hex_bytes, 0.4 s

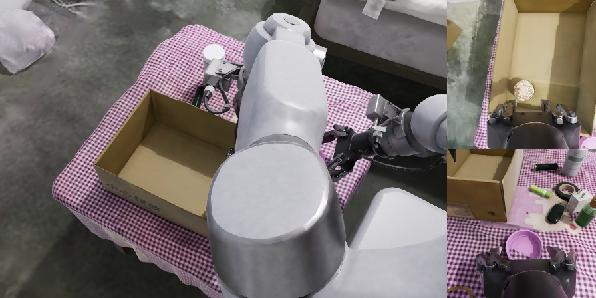R 183 854 481, -62 77 19, 30 1 96, 86. L 14 747 384, -21 97 -14, 31 20 93, 43. Camera 869, 0 86 51, 100 0 0

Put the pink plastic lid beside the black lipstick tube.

80080080080080080000C7FE7DD8628188097F2821
